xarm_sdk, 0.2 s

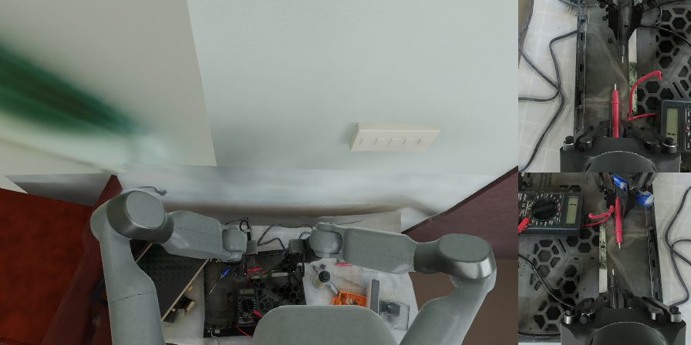R 381 -72 46, -4 34 -94, 99 11 0, 17. L 378 59 44, 2 -17 -98, -99 -11 0, 17. Camera 51 41 1301, 50 -2 -87, -1 -100 2
right.set_servo_cartesian([381.0, -72.5, 46.3, 179.8, -19.8, 96.6])
right.set_gripper_position(164)
left.set_servo_cartesian([377.5, 59.5, 43.8, 179.9, -10.1, -83.8])
left.set_gripper_position(165)

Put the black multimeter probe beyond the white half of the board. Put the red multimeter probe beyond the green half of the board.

right.set_servo_cartesian([382.6, -75.5, 69.3, 179.7, -19.9, 96.6])
right.set_gripper_position(168)
left.set_servo_cartesian([376.8, 64.2, 67.2, 179.7, -10.1, -83.9])
left.set_gripper_position(169)
